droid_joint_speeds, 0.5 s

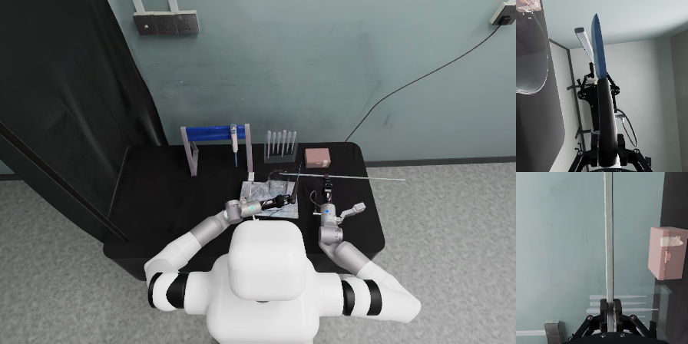R joints 2 46 -34 -109 135 -42 12, 515 -258 173, 100 -4 1, 1 1 -100, 8. L joints -28 26 53 -88 -113 29 -11, 409 -111 179, 27 -96 2, -11 -1 99, 23. Camera -136 5 1222, 54 2 -84, 3 -100 0

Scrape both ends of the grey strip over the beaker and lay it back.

[0.00, 0.00, 0.00, 0.00, 0.00, 0.00, 0.00, 0.97, 0.02, 0.13, -0.04, -0.03, -0.02, 0.06, -0.08, 0.82]
